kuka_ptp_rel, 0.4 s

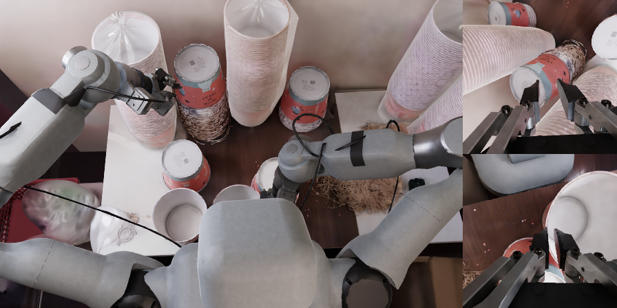R joints -121 -48 78 131 16 4 -52, 224 -70 167, -15 22 -96, 24 95 18, 12. L joints 96 33 -83 -106 -29 -9 61, 489 156 438, 40 -39 -83, -54 63 -55, 22. Camera -45 26 1333, 37 0 -93, -4 -100 -1

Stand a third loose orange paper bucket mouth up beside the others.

R: PTP_REL {A1 1.36, A2 0.65, A3 0.55, A4 0.28, A5 1.29, A6 0.59, A7 -1.11}
R: GRIP(12.1)
L: GRIP(22.4)
